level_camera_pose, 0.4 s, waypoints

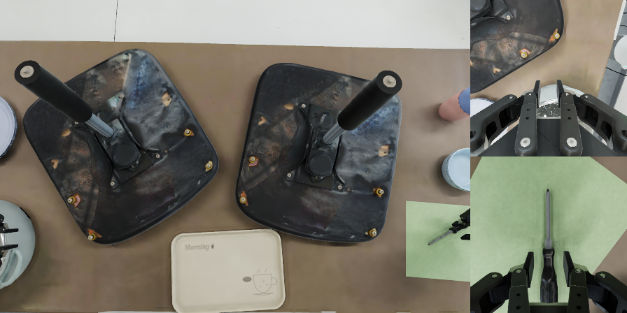R 635 837 -74, -15 98 -9, -48 1 88, 38. L -425 601 -68, 1 100 0, 6 0 -100, 26. Camera 874, 1 99 15, 100 -1 0
R659709231485598491452501588038 L394650233501600500506500400026

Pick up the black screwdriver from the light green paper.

R658712231484598491453500588038
